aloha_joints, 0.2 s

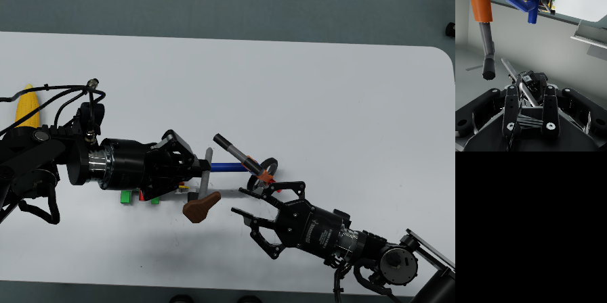R joints 21 -41 32 98 38 27 -20, 325 -49 234, 37 93 -1, -89 36 -28, 32. L joints -117 29 55 -94 -39 -40 -4, 370 19 274, 12 -82 -56, 53 -42 74, 11. Camera 158 -27 1044, 30 0 -95, 1 -100 0
[-2.043, 0.498, 0.953, -1.636, -0.682, -0.699, -0.072, 0.13, 0.371, -0.708, 0.557, 1.716, 0.667, 0.471, -0.349, 0.36]

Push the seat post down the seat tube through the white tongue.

[-2.043, 0.498, 0.953, -1.636, -0.680, -0.698, -0.072, 0.00, 0.409, -0.698, 0.578, 1.691, 0.566, 0.548, -0.357, 0.37]
